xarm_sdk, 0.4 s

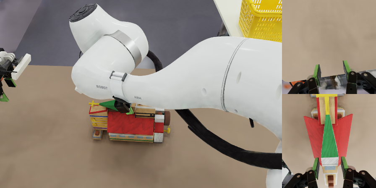R 454 23 166, 0 -26 -97, 100 -2 0, 51. L 462 414 204, 1 0 -100, -100 2 -1, 52. Camera 12 -32 778, 62 3 -78, 4 -100 0
right.set_servo_cartesian([453.8, 22.9, 165.7, 179.9, 15.1, 89.0])
right.set_gripper_position(495)
left.set_servo_cartesian([462.3, 414.4, 203.8, -179.5, 0.2, -91.0])
left.set_gripper_position(509)

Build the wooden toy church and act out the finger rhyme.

right.set_servo_cartesian([452.8, 23.0, 165.9, 179.9, 15.0, 89.0])
right.set_gripper_position(111)
left.set_servo_cartesian([462.4, 414.5, 204.0, -179.4, 0.2, -91.0])
left.set_gripper_position(503)
